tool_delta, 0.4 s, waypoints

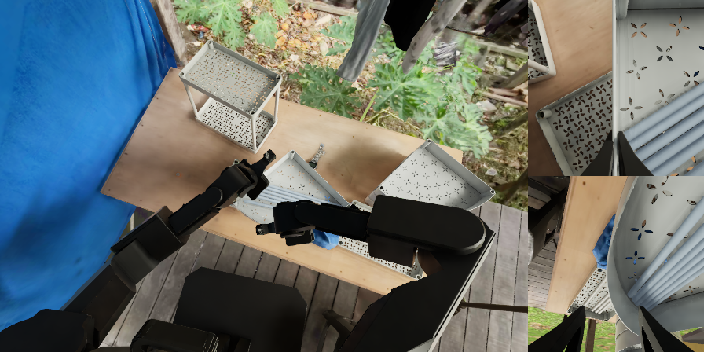R 104 820 140, 35 94 5, -11 -2 99, 44. L -19 855 298, 35 87 35, 66 4 -75, 3. Camera 1026, -1 94 34, 100 1 0

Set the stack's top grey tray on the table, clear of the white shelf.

R511513464496520507515 L492488499499500500497
